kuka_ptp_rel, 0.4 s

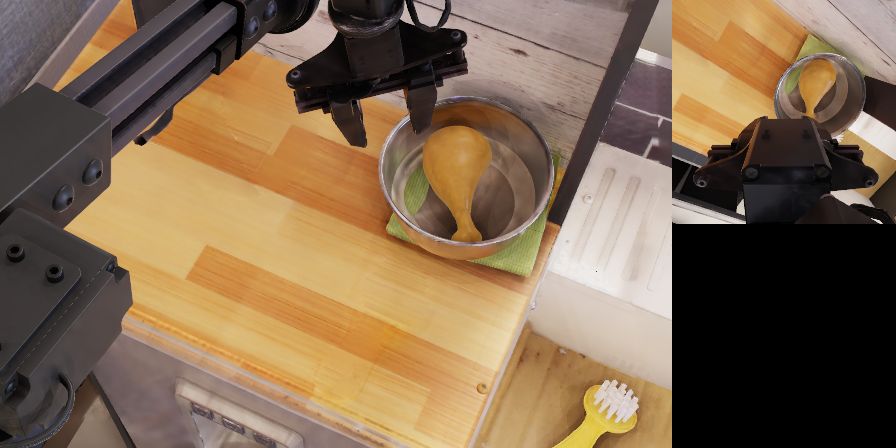R joints -2 9 9 -8 66 -36, 338 -39 133, 9 -13 -99, 57 -81 16, 27. Camera 21 -158 607, 44 21 -88, 43 -90 0

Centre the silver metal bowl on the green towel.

END
